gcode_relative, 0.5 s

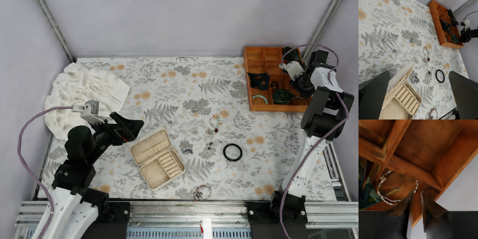R 487 -509 43, 38 -11 -92, 54 -78 32, 12. L 235 188 243, 87 -44 -20, -23 -73 64, 92. Camera -180 10 971, 51 2 -86, 1 -100 -2

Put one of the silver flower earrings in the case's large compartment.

T1 G91 G1 X-0.5 Y0.4 Z26.3 A0.0 B0.1 C0.0 S12.0
T2 G91 G1 X1.0 Y-19.2 Z-0.4 A4.5 B1.3 C-4.3 S92.2
